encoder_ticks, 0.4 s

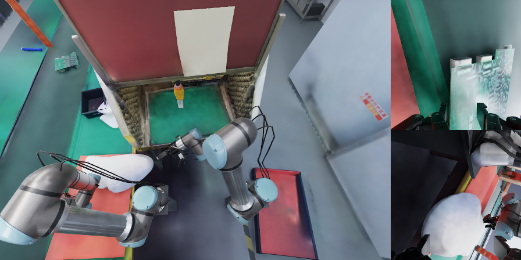R joints 122 -56 125 -183 -29 6, 242 282 83, -30 85 -44, -48 26 83, 88. L joints 163 -55 129 -210 -98 87, 88 915 26, 35 63 -69, 16 69 71, 45. Camera -94 49 1081, 47 -2 -88, -6 -100 -1
3441,1408,3475,-37,1717,2111,88,3901,1427,3517,-340,930,3041,45

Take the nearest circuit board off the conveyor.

3441,1408,3475,-37,1717,2111,88,3901,1428,3514,-338,930,3041,41
